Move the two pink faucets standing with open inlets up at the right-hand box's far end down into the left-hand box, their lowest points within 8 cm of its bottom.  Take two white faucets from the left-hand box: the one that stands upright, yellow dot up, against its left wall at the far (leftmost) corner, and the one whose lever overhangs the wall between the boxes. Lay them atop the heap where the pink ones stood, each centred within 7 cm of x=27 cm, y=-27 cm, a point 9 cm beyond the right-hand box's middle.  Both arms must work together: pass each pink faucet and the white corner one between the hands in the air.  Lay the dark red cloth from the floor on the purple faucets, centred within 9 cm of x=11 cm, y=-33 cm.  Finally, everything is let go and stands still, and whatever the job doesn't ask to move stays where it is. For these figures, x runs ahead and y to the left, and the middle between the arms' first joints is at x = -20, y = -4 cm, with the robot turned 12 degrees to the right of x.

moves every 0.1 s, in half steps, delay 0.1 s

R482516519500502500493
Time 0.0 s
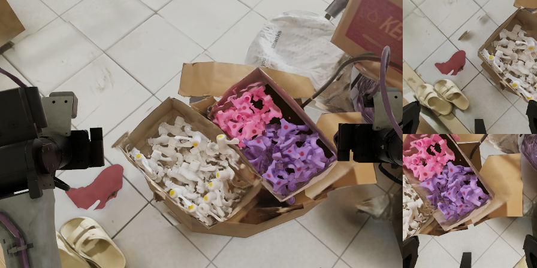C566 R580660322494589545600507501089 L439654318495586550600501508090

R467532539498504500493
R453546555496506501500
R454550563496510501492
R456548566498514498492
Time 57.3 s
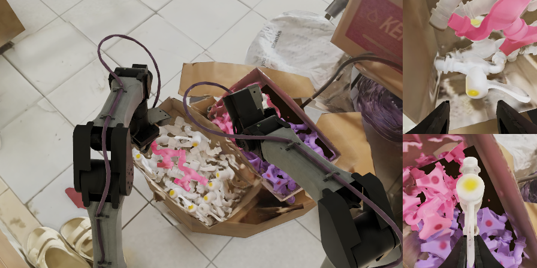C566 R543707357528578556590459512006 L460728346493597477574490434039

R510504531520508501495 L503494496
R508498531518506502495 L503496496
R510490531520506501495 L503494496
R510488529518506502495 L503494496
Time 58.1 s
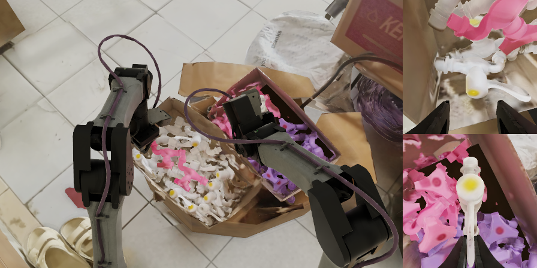C566 R543714359528577558591459509006 L460728346493597477573489433039

R511478523516504500495 L501496496
R509476523516504500495 L501496496
R509472523516504500495 L501496496
R509472523516504500495 L501496496
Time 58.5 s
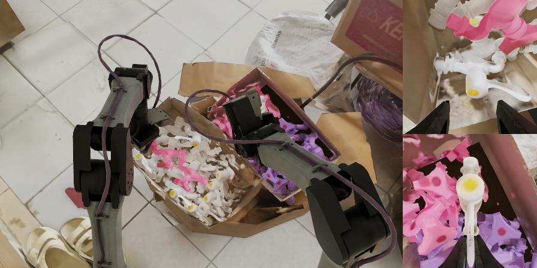C566 R544715359528577558591459509006 L460728346493597477573489433039

R509474521514504500495 L501496496
R509474521514504500495 L501496496
R509474521514504500495 L501496496
R509474521514504500495 L502496498
R509474521514504500495 L502496498
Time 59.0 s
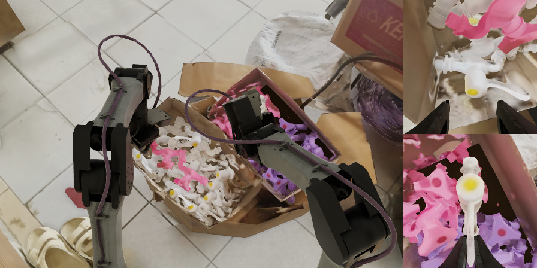C566 R543715359528576558591459509006 L460728346493597477573489433039

R509474521514504500495 L502496498
R509476519512504500495 L502496500
R506480513510504501495 L502496500
R501484508508502501495 L502496500
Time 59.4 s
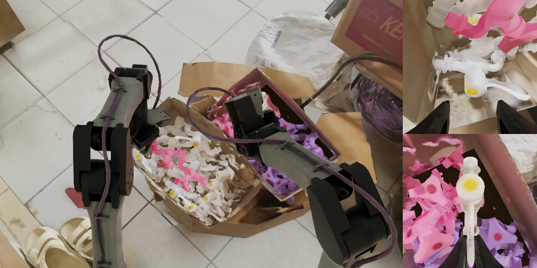C566 R545713361529574560591459507006 L460728346493597477573489433039

R499486506 L502496500
R499486504 L502496500
R500488502
R500488502
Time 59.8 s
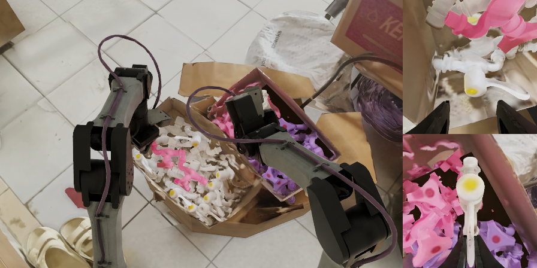C566 R545713361529573561591459505006 L460728346493597476573489433039

R500490502
R500490502
R500490502
R500490502
R500490500 L500496502
R500490500 L500496502
R500490500 L500496502
R500490500 L500496502
R500490500 L500496502
R503506504 L497512496
R503518506 L497526492502502498500
R505528507 L495536491
R503526508 L496530503506502497500
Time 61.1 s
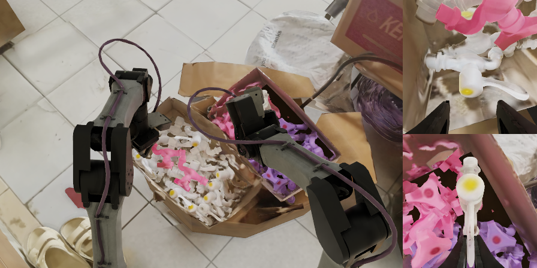C566 R545714362529573562591459505006 L460730343493596474573487432039

R503530508 L495522511508502499500
R501530508 L496516515510500499500
R501530506 L493516511508500499500
R501530506 L493516509506500499500
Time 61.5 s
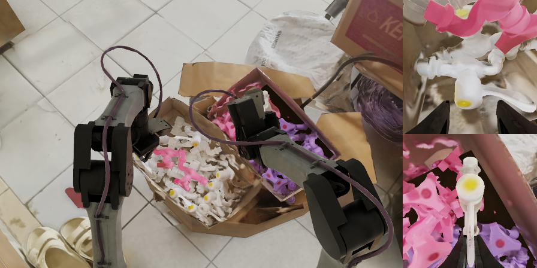C566 R546717362530572563591459504006 L460734342493596474572487431039

R501528504 L493516509506498499500
R501528506 L491516507506498499500
R501526504 L491516507
R500522502 L493510509
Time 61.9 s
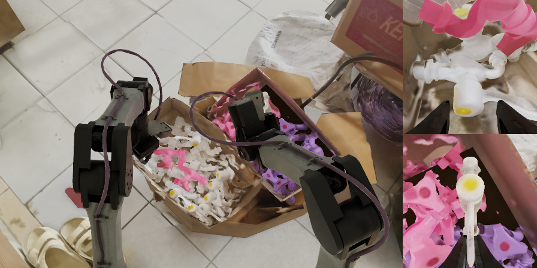C566 R546719363530572563591459504006 L460736341493596474571487431039

R498518500 L493508511
R498514500 L495506509
R498514500 L495506509
R498514500 L495506509
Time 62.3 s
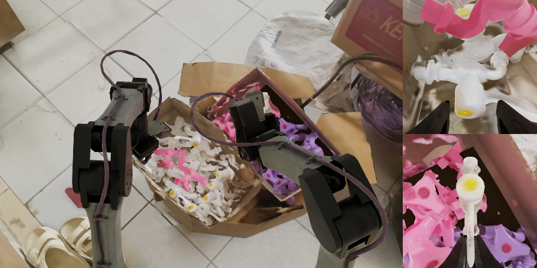C566 R547720363530572563591459503006 L460736341493597475571487431039

R498514500 L495506509
R498516498 L495506509
R498516498 L495506507
R498516498 L497504504
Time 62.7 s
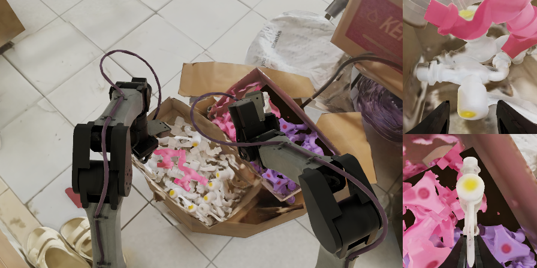C566 R547720363530572563591459503006 L459736342494597476572488431039

R498516498
R498516498
R498514498
R498508500
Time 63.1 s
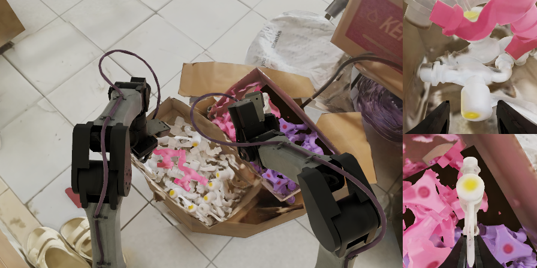C566 R547721363530572563591459504006 L459737342494597477572488432039

R498502500
hold
hold
R496500501498500500517 L500502500500500500461
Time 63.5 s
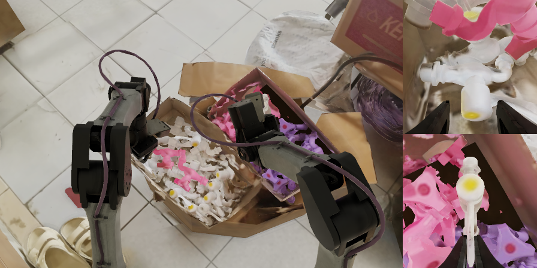C566 R547722363530572562591459504006 L459737342494597477572488432039

R496500501498498500517 L500502498500500500461
R498500500500500500513 L498502502500500502478
L498502502502500502478
L498502502502500502478
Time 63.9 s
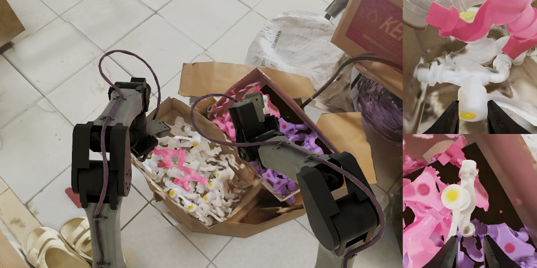C566 R547722363530572562591459504021 L459737342495597476572487432023

hold
R490478485 L503478506
R482456470 L505452509
R479444466497498504500 L511422507504500499490
R473430467495496509500 L517398504506500497490
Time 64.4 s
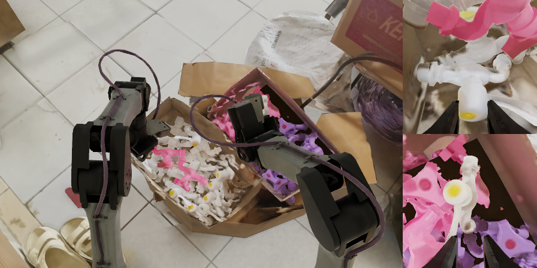C566 R546722361530573561591458506021 L459735342495597476572487432023

R478434475495496511500 L516394500507500495490
R472446486490492517500 L520392495509500493490
R464454491487490522500 L523396489507502491490
R459454493483486526500 L528398484507502489490
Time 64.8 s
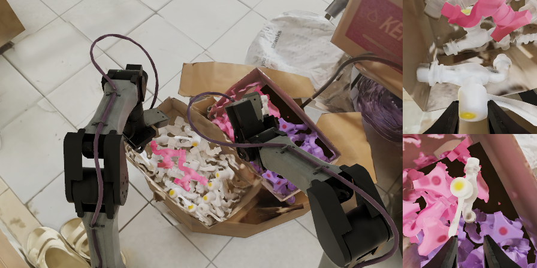C566 R543716358526577559592462510021 L460721343496598481572490431023

R469458494489490522500 L524422487503502490490
R464454491486486528506 L537432489510502483490
R460450489480484533506 L549438489515504476490
R453442492475480538506 L564448494524504469490
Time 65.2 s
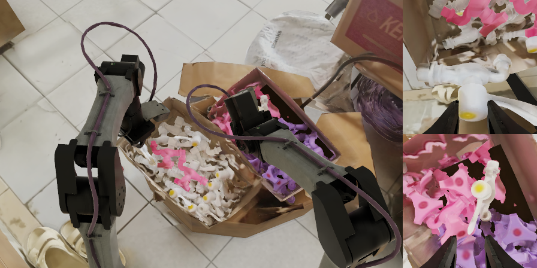C566 R537713358514584553594473519025 L462709342500599486572490431023

R445434493475476542500 L573458502533506463490
R442442486471472542500 L580470513537506459490
R443452477467470541500 L582476523541506456490
R442458475463470539505 L585476531544508454490
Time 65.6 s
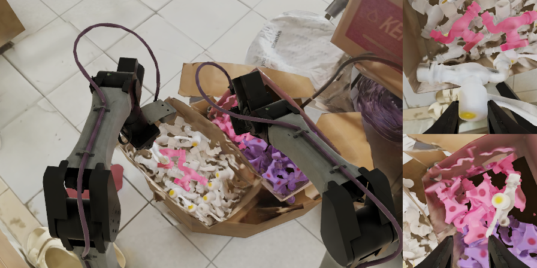C566 R530705360493589545596493529029 L469703339515599499569489429023

R440468474461470538505 L585474533546508453490
R441476469459468538505 L588468537548508453490
R443476463459468538500 L588464541550506451490
R443470463459468540500 L588460541550506451490
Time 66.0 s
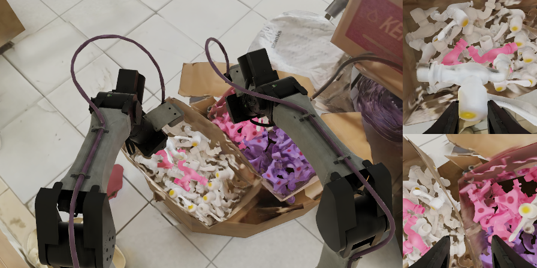C566 R522699360472591530591515540035 L478702339533593515565489425023

R441464464461468542500 L588456541550504449490
R441462464461468542505 L588452543552504449490
R442462461459468542505 L588448543552504449490
R442462459459468542505 L570450541541504460490
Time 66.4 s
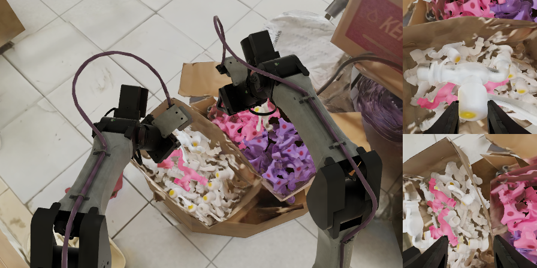C566 R514694360453587512580537547039 L487701339550581531562492422023

R446462457459470540500 L550450540531504472490
R460470455466476531500 L533454536524504481490
R466486454473484522500 L526464525516504486490
R472498455480490515500 L522470517513504488490
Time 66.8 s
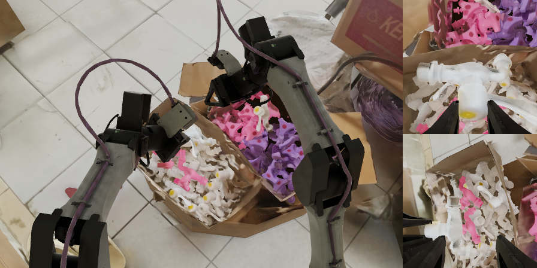C566 R507691359440580496568554550043 L492698342557572539561494421023

R473502465485492512500 L520474513511502488490
R476506473487494510500 L520474511509502489490
R473502477491494509500 L519476510509504489490
R469504480491494509500 L519476510509504491490
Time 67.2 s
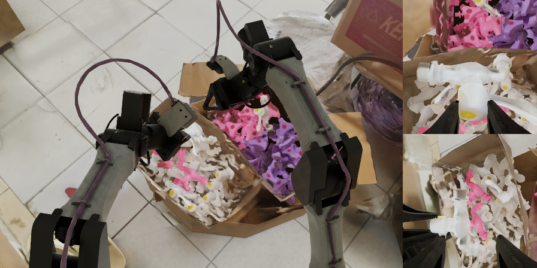C566 R506692357438578491566558548043 L492697343558571540561495421023

R469510478491494507500 L519476510509504491490
R471510480489496508500 L517476510509504491490
R477508481489498508500 L517476510509504491490
R481504482489498508500 L517476510509504491490
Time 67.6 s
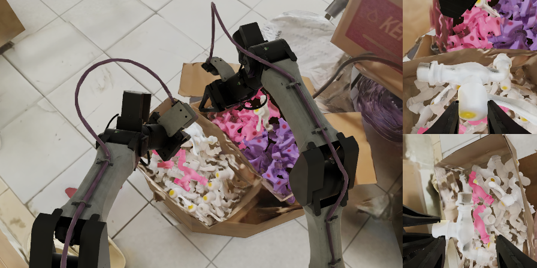C566 R503693356437577490564558550043 L492697343558571540561494421023

R485502482491498507500 L519476510509504491490
R485500482491498507500 L519476510509504491490
R485498482491498505500 L515478510507502493490
R485492482491498507500 L515480508507502493490
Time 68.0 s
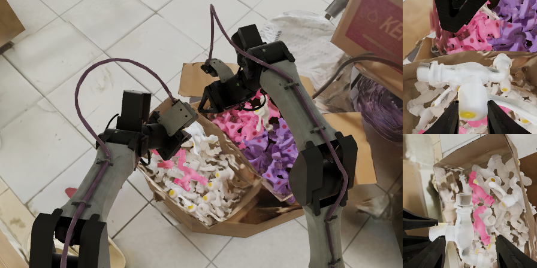C566 R503695356437577490564559549043 L493697343559570541561495421023

R485492482491498507500 L515482506505502493490
R485492482491498507500 L515482506505502493490
R487492482491498505500 L513482506505502493490
R487492482491498505500 L513482506505502493490
R487492482491498505500 L513482506505502493490
R487492482493498507500 L513482506505502495490
R486492484493498507500 L513482506505502495490
R488492483493498505500 L511484507505502495490
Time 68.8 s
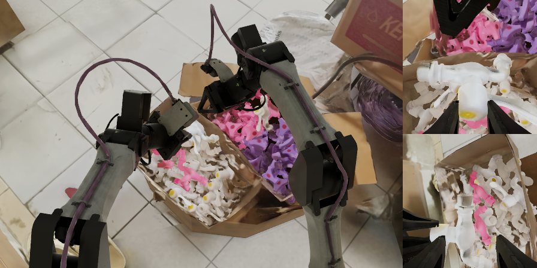C566 R502695356436577489564560549043 L493696343560569541561494421023

R490492485493498505500 L511484507505502495490
R490492485495498505500 L509484507505502495490
R490492487495498505500 L509484507505502495490
R490492487495498505500 L509486507505502495490
R492492487495498505500 L509486507506502497490
R490492487495498505500 L507486507506502497490
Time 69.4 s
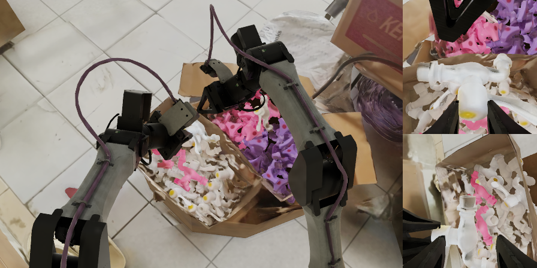C566 R502695356436576489563560548043 L494696343560569541561494421023

R490492487495498505500 L507486505
R490492487495498505500 L507486505
R490492487495498505500 L507486507
R490492487495498505500 L507488507
R492494489494498503500 L507488507
R497494492 L507488505
R499496496 L507488505
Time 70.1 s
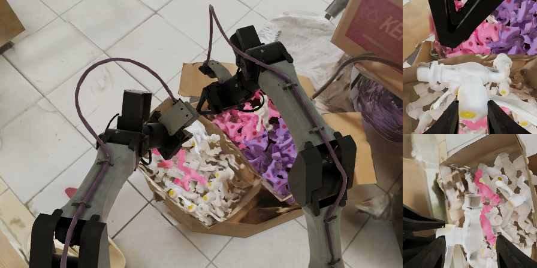C566 R501694355435575487562562548043 L494696343560569541560494421023

L507488507
L507488505
L507488507
L507488505
R490516501506494499500 L507488507
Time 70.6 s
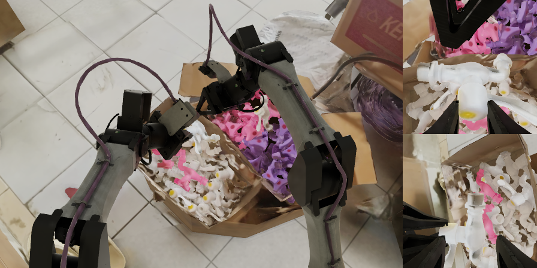C566 R501693354435575486562563547043 L494696343560569541560494421023

R482528502510490499500 L507488507
R478538501512486498500 L507488505
R484536500512488498500 L507488507
R488536504510492497500 L507488505
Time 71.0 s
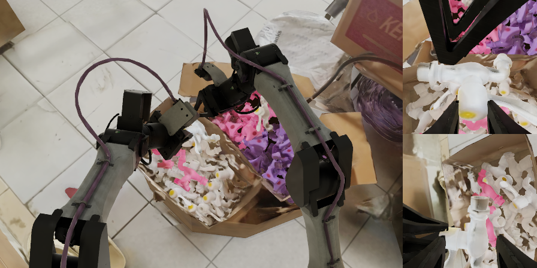C566 R498696353435575485560562551043 L494696343560569541560494421023

R493530505508496497500 L507488507
R491524507508496497500 L507488507
R491526505506498497500 L507488507
R490528503 L507488505
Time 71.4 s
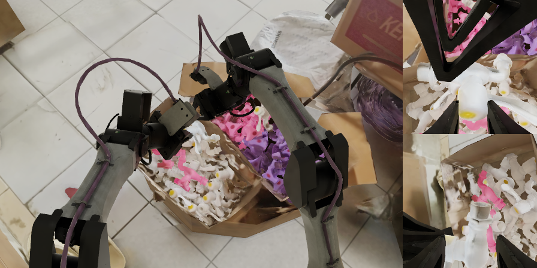C566 R496698353435575485558561553043 L494696343560569541560494421023

R492530503 L507488507
R494530503 L507488505
R497524504 L507488505
R501520504 L507490505
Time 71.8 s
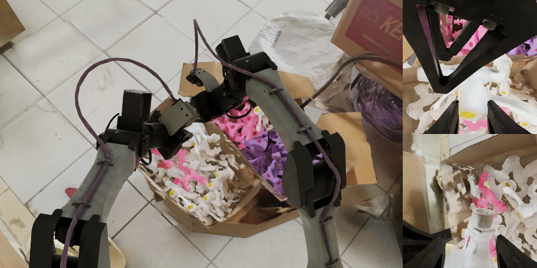C566 R494701353435574485557561555043 L494696343560568541560494421023

R503516504 L507488505
R504516503 L507488505
R506516503 L507488505
R506516501 L507490505
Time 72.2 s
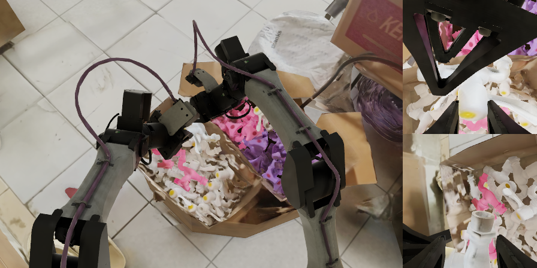C566 R494701353435574486557561555043 L494696343560568541560494420023

R506516501 L507488505
R506516501 L507490505
R506516501 L505490505
R506516503 L505490505
R504512503 L504490503
R504508503 L505490505
R504508503 L504490503
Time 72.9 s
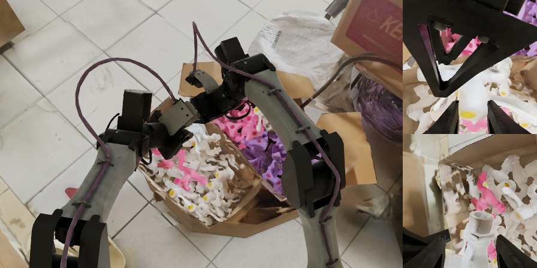C566 R494702353435575485558561554043 L494696343561568541560494420023

R504508503 L505490505
R504508503 L505490505
R504508503 L504490503
R503508504 L505490505
R502508502 L505490505
R502506500 L505490505
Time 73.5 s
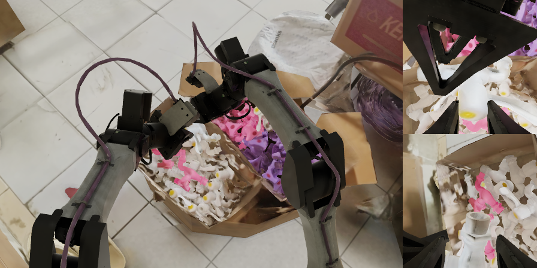C566 R494702354436575486559560555043 L494695343561568541560494420023

R502504498 L505490505
R500504498 L505490505
L503492506
L503492504
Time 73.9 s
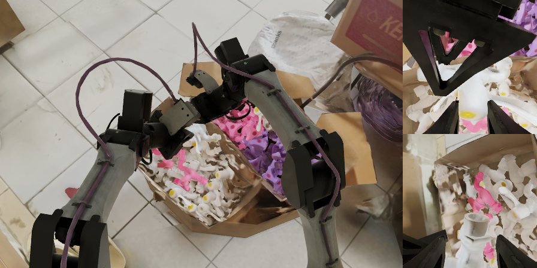C566 R494703354436576486559560555043 L494695343561568541560495420023

L501492504
L501494504
L501494504
L501494504
R500500500500500500460 L501494504
R502498500500500500460 L501494504
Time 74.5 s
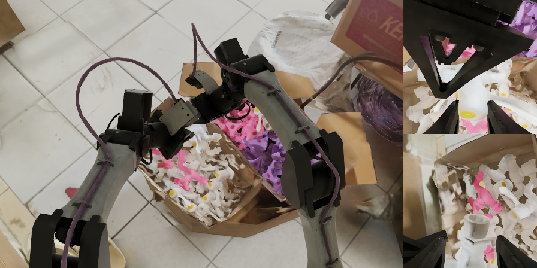C566 R494703354437576487559559555032 L494695343561567541560495420023

R500498500500500500478 L501494504
R500498498500496502479 L501494504
R500496498502496502480 L501494504
R500496498502496502480 L501494504
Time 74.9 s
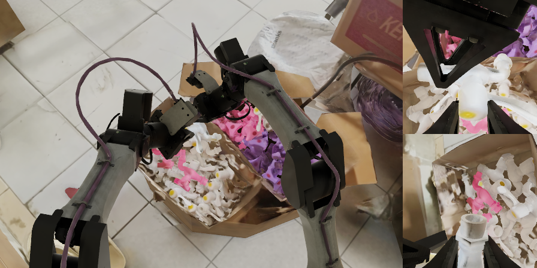C566 R495703354437576487561559553021 L494695343561568541560495420023

L501494504502500500516
L501494504502500500516
L501496504502500498514
L496506499
L497516490
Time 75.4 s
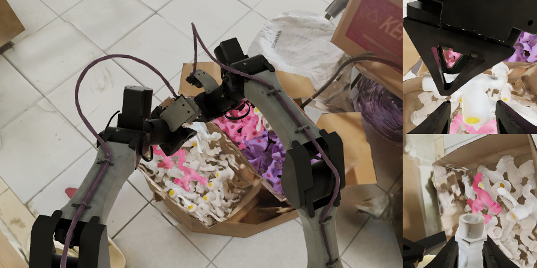C566 R494703354436576487560559554019 L495692345562565543559497419037

L497518490494498503500
R513502506500500498490 L473504477492498503500
R526508515501504494490 L447492465491496505500
R537512523503506492490 L427480453489496508500
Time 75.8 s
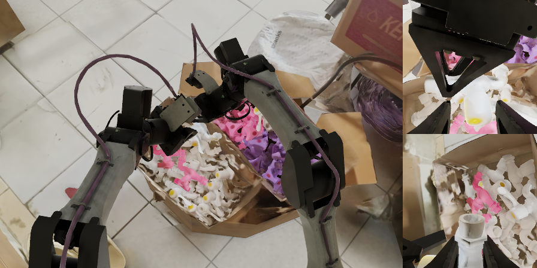C566 R495704353437576486559559555019 L494691345562565543559497420037

R549510532506510483490 L414498449485496512507
R558506539509514479490 L412522449480498517507
R562502542511516474490 L412546445474500520505
R549496536509514479490 L431550451474502518500
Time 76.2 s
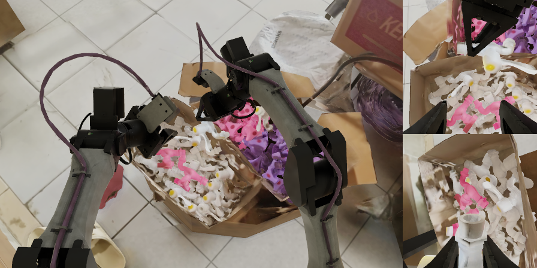C566 R500706356441580489564555554019 L483685342558566547563499422044

R549492536511514478490 L431548449474502518506
R553494537509516477490 L425548450474502520506
R562496540510518472490 L411552449473498522500
R553494537509518477490 L425552453474498520500
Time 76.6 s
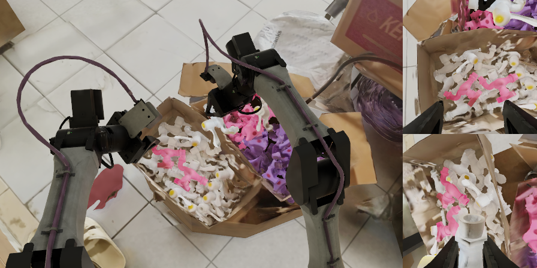C566 R507706360450587496572544553019 L470687338552573543565499424050

R557496537509518477490 L427556449472500520506
R559498536509520475490 L424562448470500520506
R564496540508522473490 L410564447468498520500
R555496535507520477490 L429560451472500518500
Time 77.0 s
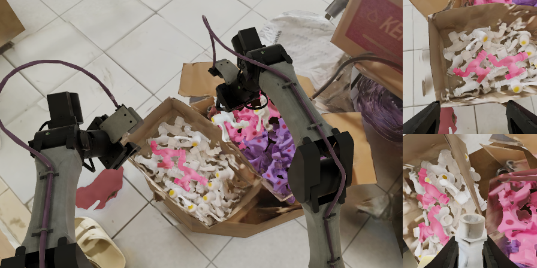C566 R515706365460592502580534550019 L459690335545579542567501426055

R559496536509520477490 L433564450472500516506
R564496538509522475490 L433568448472502516506
R570494541510522470490 L420574446470500516500
R569500545512524470490 L418584446470498516505
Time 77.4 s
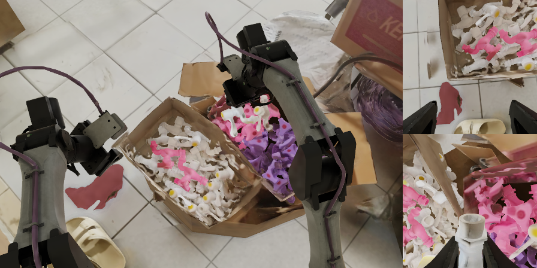C566 R521706368469595506585525546019 L449693332539583540569503427061

R568508539510522472490 L424586448470500514505
R561514536509522475490 L433586448471502512500
R547532534508518481490 L439596450473502512500
R532548530508514487490 L443604451475502509500
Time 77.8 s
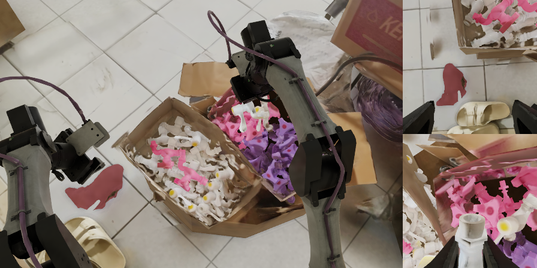C566 R530708373483598512591511540019 L435702329530589535571504430065

R520556528507512493490 L451608450475502507500
R515542524507510495490 L457616451476502505500
R510512529510510497490 L462620455478504503500
R510498527510508499490 L466622454478504503500
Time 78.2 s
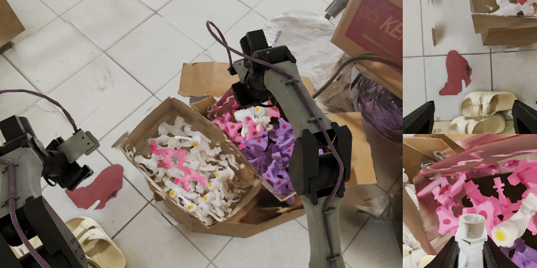C566 R532716373487599511592508539019 L426713328526591533572505430065

R511496521508508499490 L470624458480504501500
R511496519508508499490 L476624459482504500500
R510496517508508497490 L480626458484502498500
R512496515506508497490 L490604457484502498500
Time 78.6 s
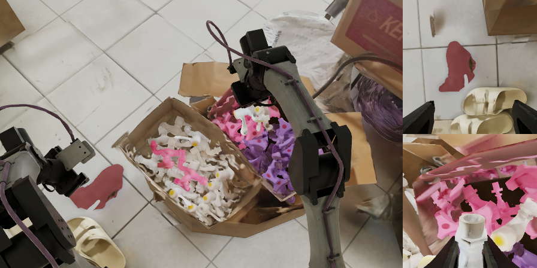C566 R532717375487598513592508539019 L420727328524592531571505430065

R512496515506508497490 L492604457484502498500
R512496513504508497490 L492606459483504496500
R512496513504508497490 L492622455481502496500
R512496513506508497490 L497608450481502494500
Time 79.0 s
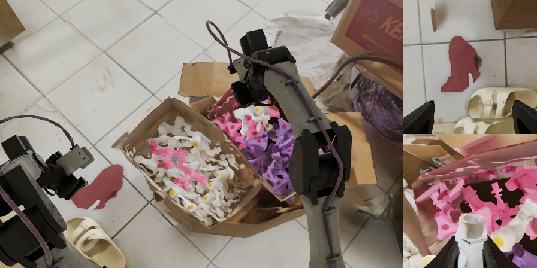C566 R532717375487598513592507539019 L416736329523592532571507430065

R512496513506508497490 L498602454483502496500
R512496513504508499490 L498604458485504496500
R512494513504508499490 L498618456483502494500
R510494513504508499490 L502602455483502494500
